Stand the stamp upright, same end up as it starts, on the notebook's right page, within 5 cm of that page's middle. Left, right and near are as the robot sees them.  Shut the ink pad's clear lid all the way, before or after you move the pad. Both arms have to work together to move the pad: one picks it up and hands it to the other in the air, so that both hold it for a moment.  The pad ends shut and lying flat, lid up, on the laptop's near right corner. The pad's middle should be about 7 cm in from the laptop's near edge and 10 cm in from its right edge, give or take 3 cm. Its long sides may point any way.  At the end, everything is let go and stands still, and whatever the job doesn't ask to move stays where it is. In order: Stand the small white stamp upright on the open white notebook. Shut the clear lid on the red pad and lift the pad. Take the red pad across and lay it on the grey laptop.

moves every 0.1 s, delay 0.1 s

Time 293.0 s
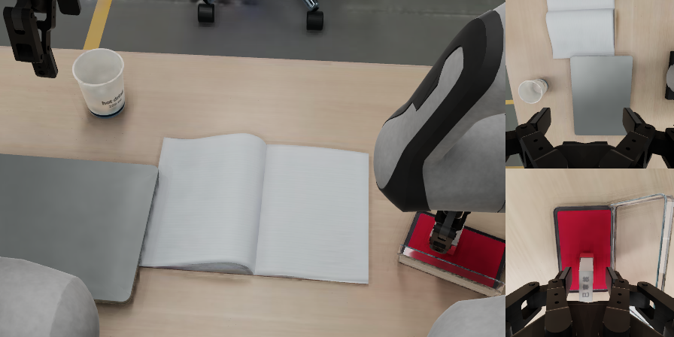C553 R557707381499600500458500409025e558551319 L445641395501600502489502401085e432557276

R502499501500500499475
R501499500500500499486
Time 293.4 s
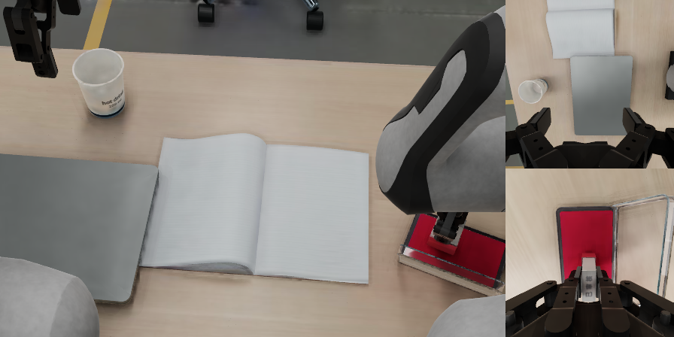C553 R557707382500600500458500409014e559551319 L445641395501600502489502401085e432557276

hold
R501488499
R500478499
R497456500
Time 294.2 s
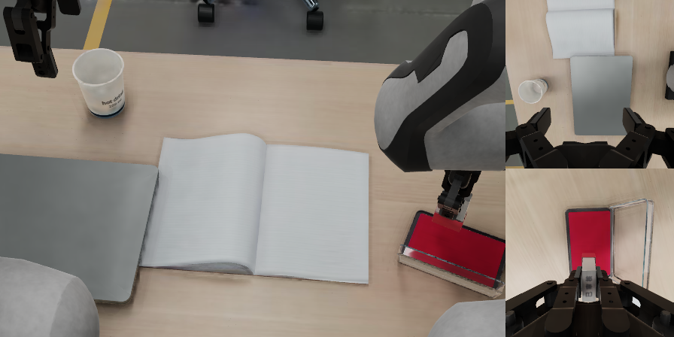C553 R553691385501600500458500409014e555549301 L445641395501600502489502401085e432557276

R417487515
R415509516
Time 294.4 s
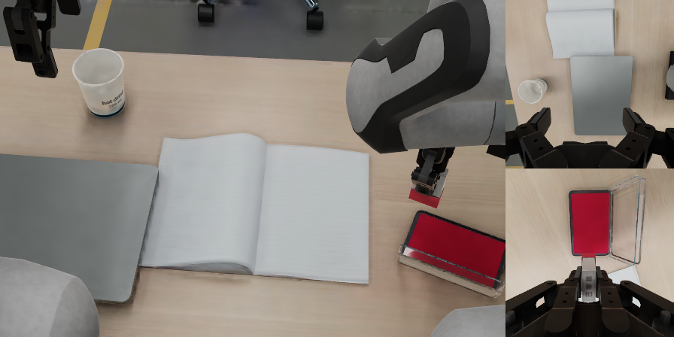C553 R542686388502600502459503409014e553549298 L445641395501600502489502401085e432557276

R417524517497501503490
R429540517496501503490
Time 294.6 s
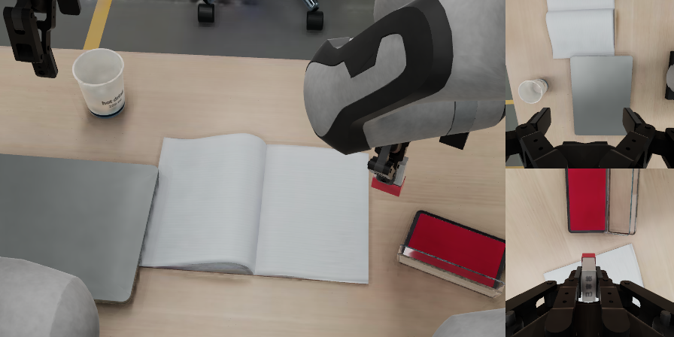C553 R531686390503600503459503409014e552550302 L445641395501600502489502401085e432557276

R440551518497501503490
R458554513497500503490
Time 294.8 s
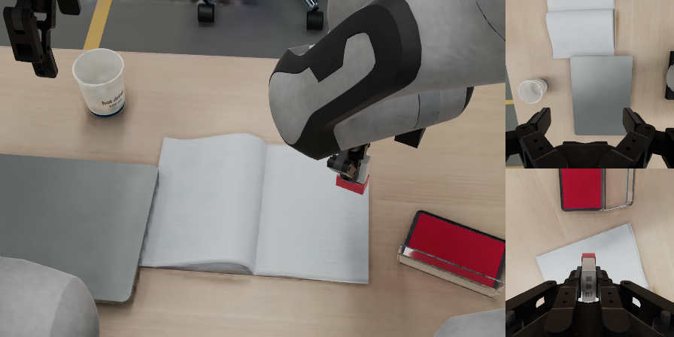C553 R522691393503600503459504409014e551550311 L445641395501600502489502401085e432557276

R472553509497500503490
R483541505497500503490
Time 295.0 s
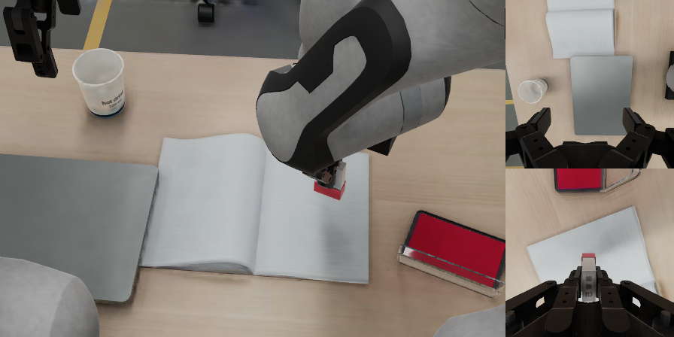C553 R517699394502600502459502409014e552553322 L445641395501600502489502401085e432557276

R490529504498501502490
R494518504
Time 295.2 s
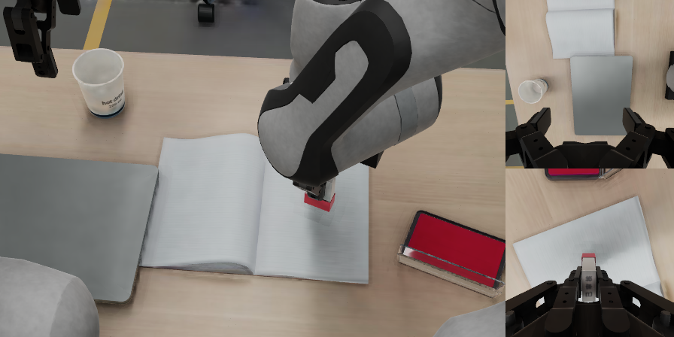C553 R516705395501600500458500409014e552555330 L445641395501600502489502401085e432557276

R494511503
R494507502
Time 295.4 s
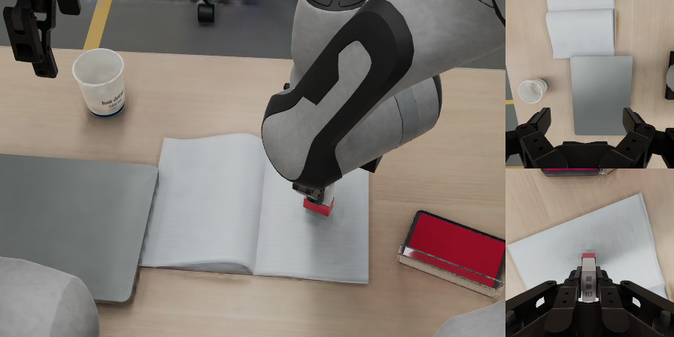C553 R517706395501600499458500409014e552555331 L445641395501600502489502401085e432557276

R493506501
R494506501
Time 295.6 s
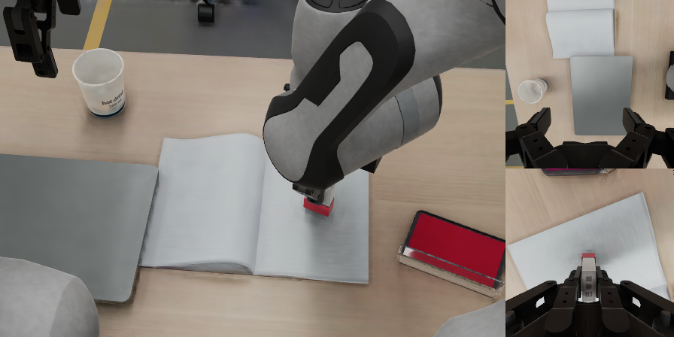C553 R516706395501600500458500409014e552556332 L445641395501600502489502401085e432557276

R494506501
R494506501
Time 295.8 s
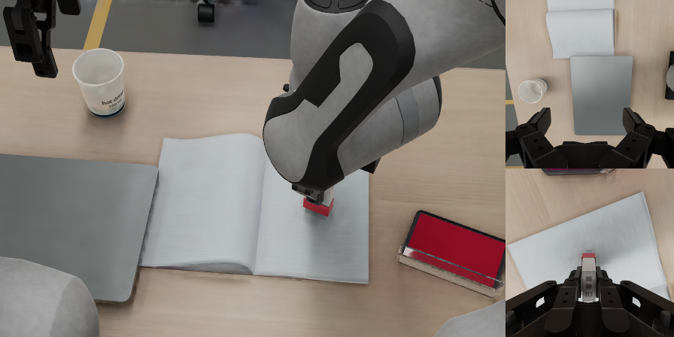C553 R516706395501600500458500409014e552556332 L445641395501600502489502401085e432557276

R494506500
R494506500
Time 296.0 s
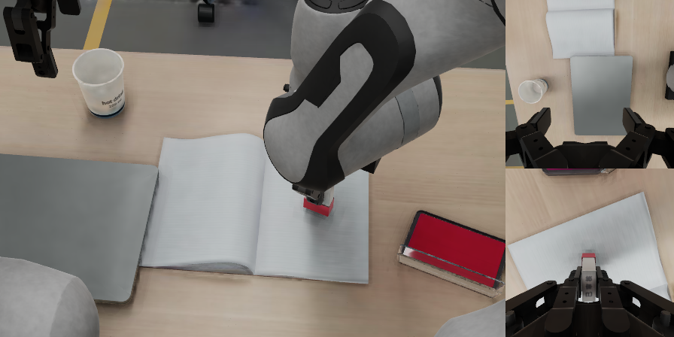C553 R516706395501600500458500409014e552556332 L445641395501600502489502401085e432557276

R494506500
R496504500
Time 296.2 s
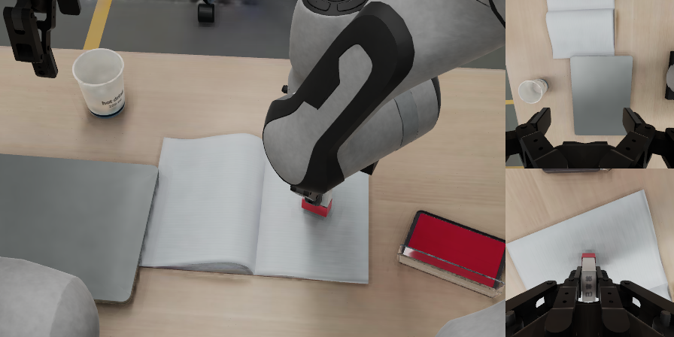C553 R515707395500600500458500409014e552556333 L445641395501600502489502401085e432557276

R498502501
hold
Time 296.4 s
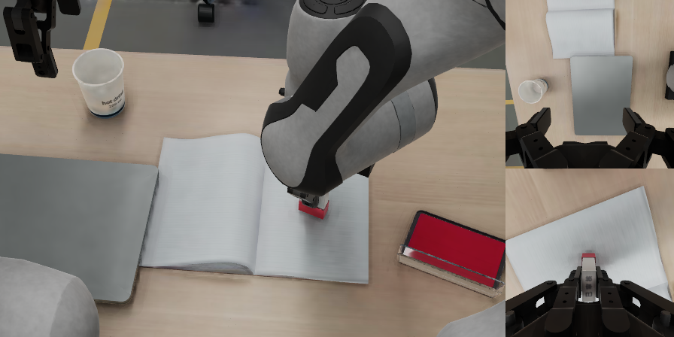C553 R515708395500600500458500409014e552557334 L445641395501600502489502401085e432557276

hold
hold
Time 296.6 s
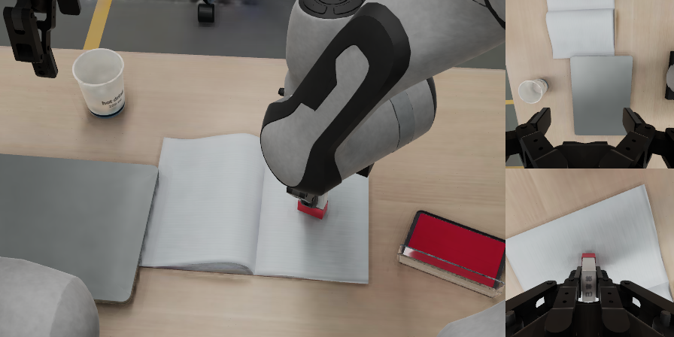C553 R515708396500600500458500409014e552557334 L445641395501600502489502401085e432557276

hold
hold
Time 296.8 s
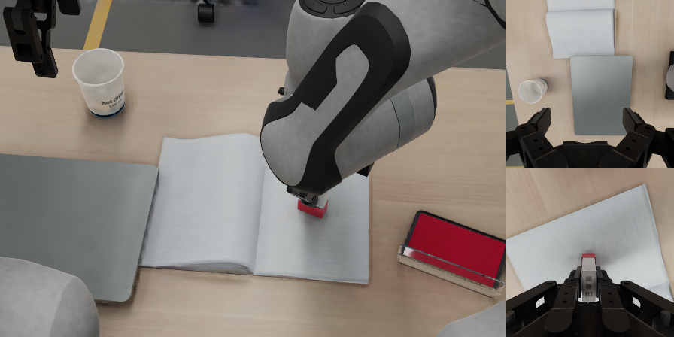C553 R515708396500600500458500409014e552557334 L445641395501600502489502401085e432557276

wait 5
R501499499500500500533
R501499499500500500533
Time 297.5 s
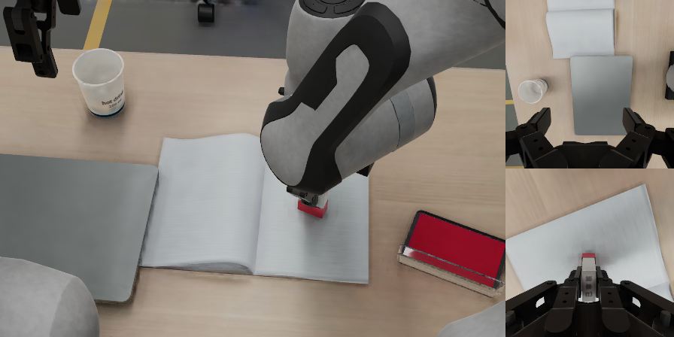C553 R515708396500600500458500409014e552557334 L445641395501600502489502401085e432557276

R501499499500500500533
R501499499500500500522
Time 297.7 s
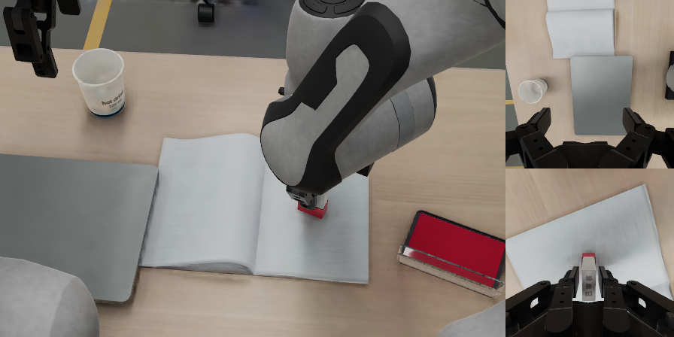C553 R515708396500600500458500409037e552557334 L445641395501600502489502401085e432557276

R501481499500500500509
R501463499
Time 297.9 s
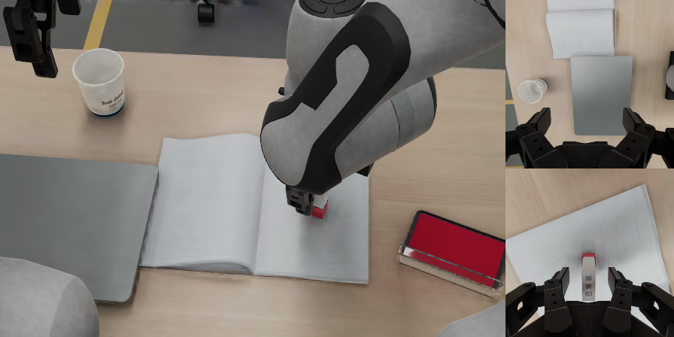C553 R515708396500600500458500409047e552556333 L445641395501600502489502401085e432557276

R511443492501499501500
R522429485503498501500
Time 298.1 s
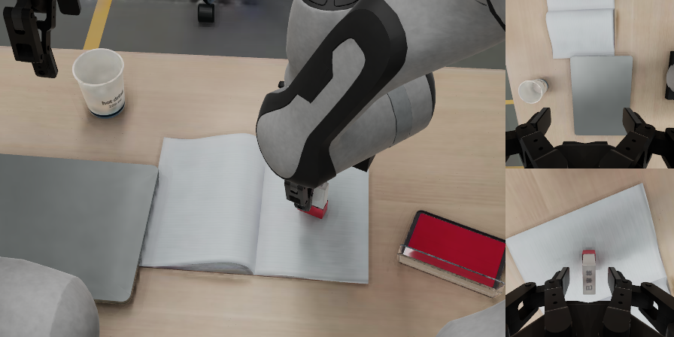C553 R514702396499600499457499410046e552554328 L445641395501600502489502401085e432557276

R544444470507498502507
R563465455510498503507
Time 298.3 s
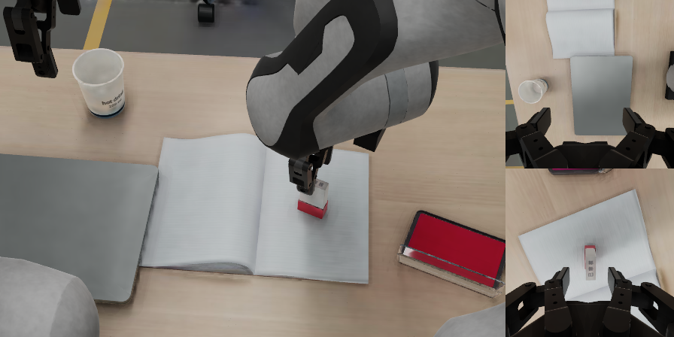C553 R519691394496600503458501409050e551551312 L445641395501600502489502401085e432557276

R576487443511498504511
R580500438512498506505
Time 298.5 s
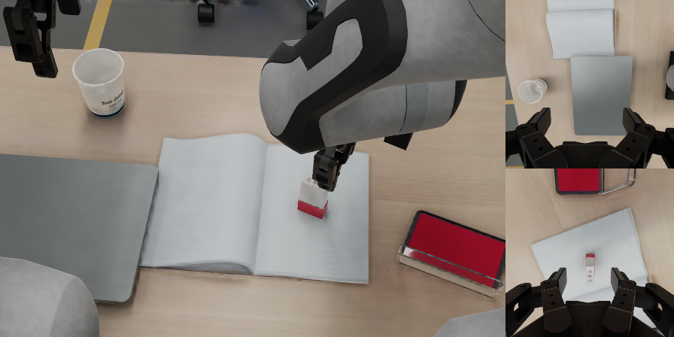C553 R529689387494600507459504409056e552550299 L445641395501600502489502401085e432557276

R580508441510498506510
R556502457511497504505e295662363
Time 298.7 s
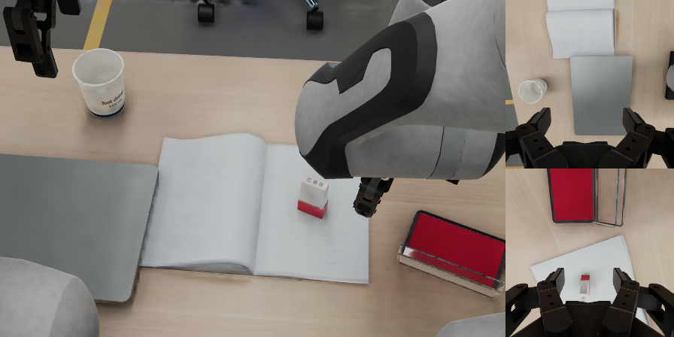C553 R535689381490599509459504409058e549551290 L445641395501600502489502401085e432557276

R549500471507497502505e285683386
R547503480506497500500e291695413
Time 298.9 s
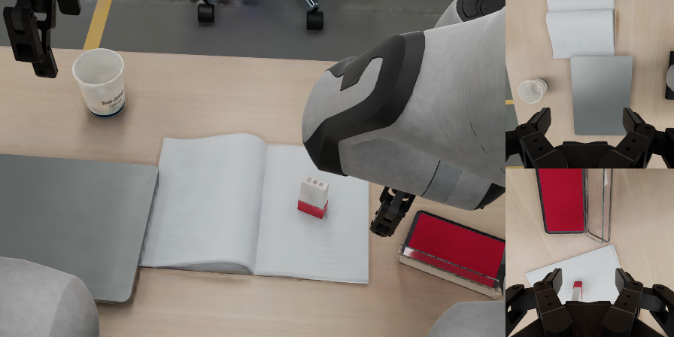C553 R536687375485598509459502409063e533559274 L445641395501600502489502401085e432557276

R547509488507497498500e319682441
R547513495507498495500e358658468
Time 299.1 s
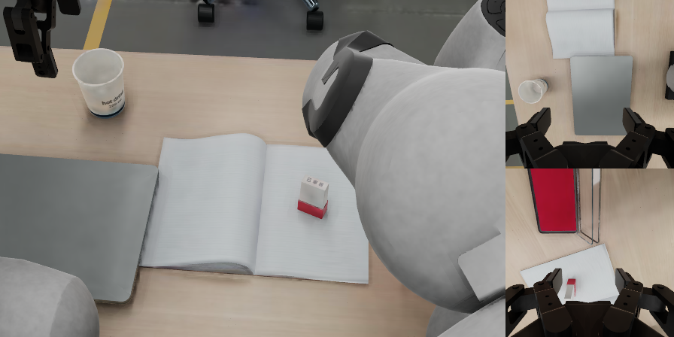C553 R537686373483598509460501408063e517571268 L445641395501600502489502401085e432557276

R542511501507499494500e405622487
R528503504506499494500
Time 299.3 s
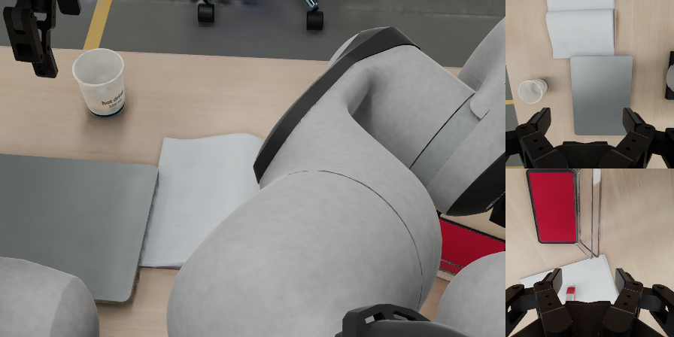C553 R546690372487599510459504409063e499590266 L445641395501600502489502401085e432557276

R506497505505498499500
R490497503504497503500
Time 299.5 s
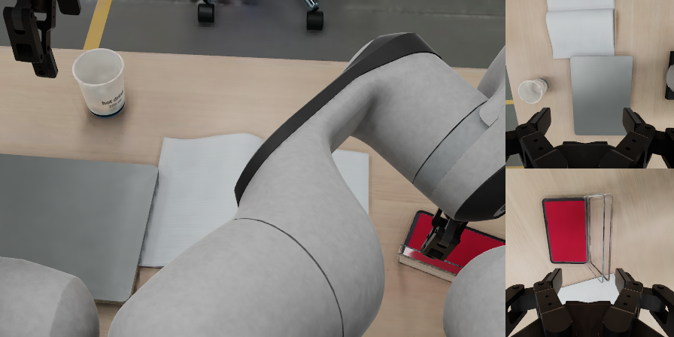C553 R551689372492599513459509409063e493600266 L445641395501600502489502401085e432557276

R486501500502497504500
R488501499502497504500
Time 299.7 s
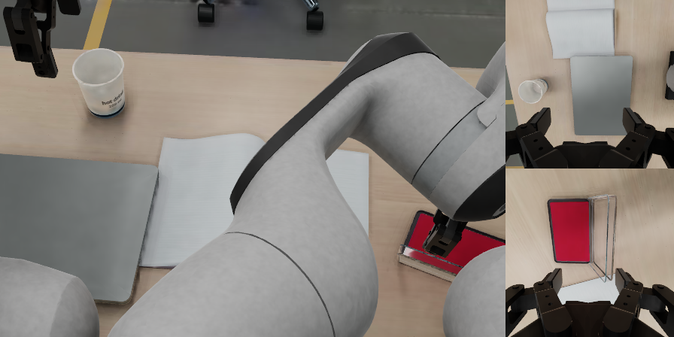C553 R550689373491599514460509409063e492602265 L445641395501600502489502401085e432557276

R492501499501498503500
R497501499e502497498
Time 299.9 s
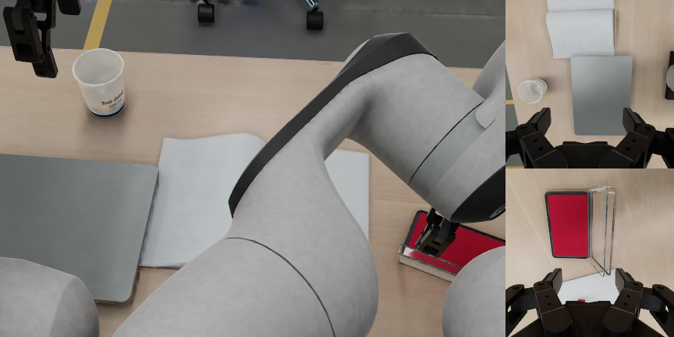C553 R547689373489598514461509408063e493602265 L445641395501600502489502401085e432557276

Re501497500
R503501499
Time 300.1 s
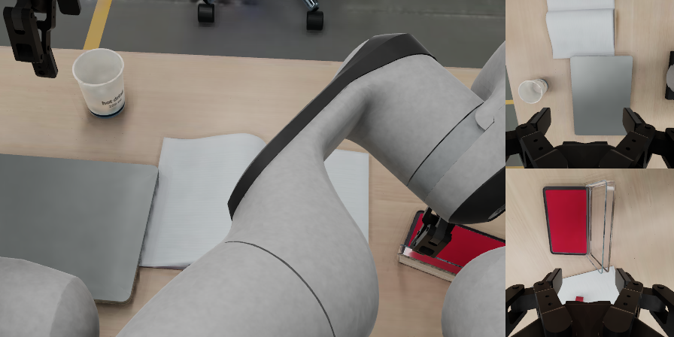C553 R547689373488598514461509408063e493602264 L445641395501600502489502401085e432557276

R503501499
R503501499
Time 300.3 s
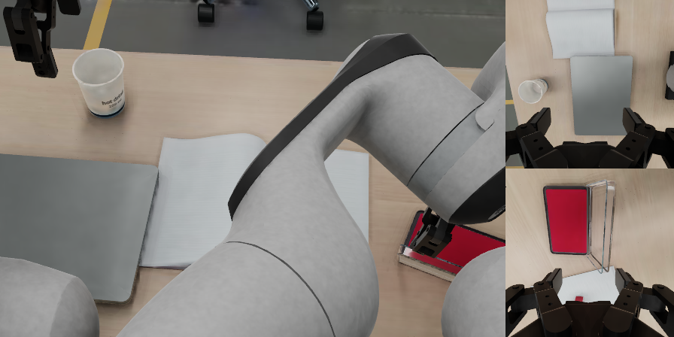C553 R547689373488598514462509408063e493602264 L445641395501600502489502401085e432557276

R503501499
R503501499
R503501499
R503501499
R502501499
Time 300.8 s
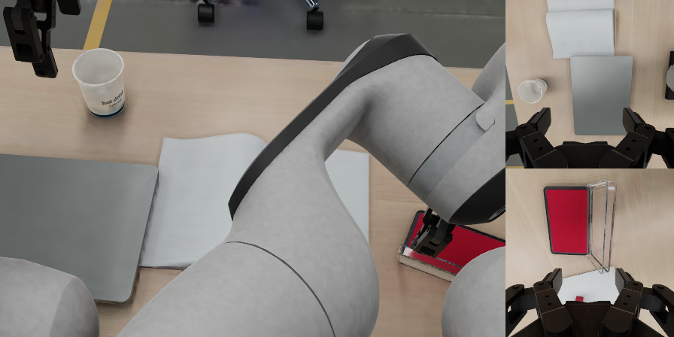C553 R547689373489598515461509408063e493602264 L445641395501600502489502401085e432557276

R502501499
R501501498
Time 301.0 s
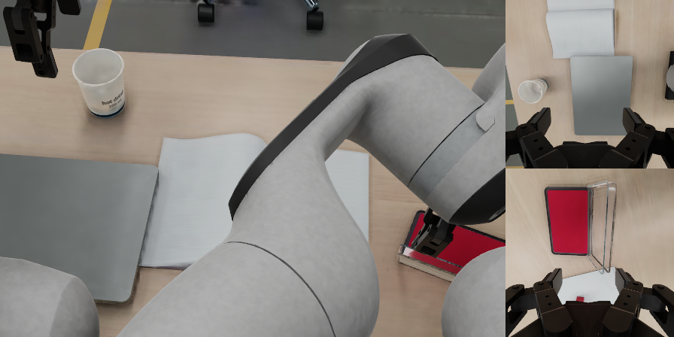C553 R548689373489598515461509408063e493601264 L445641395501600502489502401085e432557276

R501501498
R501501498
R501501498
R499500498499500501500e502493502
R497497498498499503500e508480504
R494492497497499505500e516462507
R492487497495498507500e529440513
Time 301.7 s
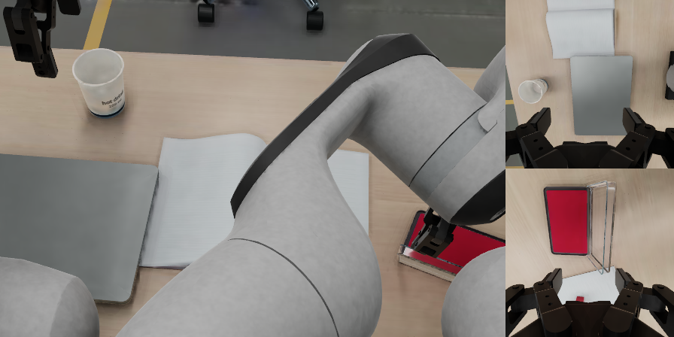C553 R547688373487598515461509408063e494598265 L445641395501600502489502401085e432557276

R492484497493497509500e543421520
R494484499491497511500e558408531
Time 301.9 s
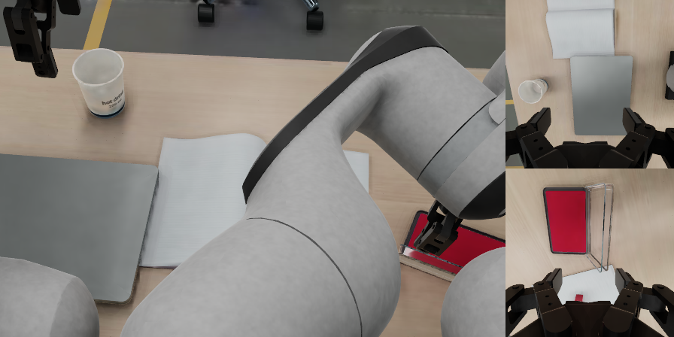C553 R548686372485598512461506408063e498591266 L445641395501600502489502401085e432557276

R498486503490497513500e571402544
R505491507490498513500e582405556
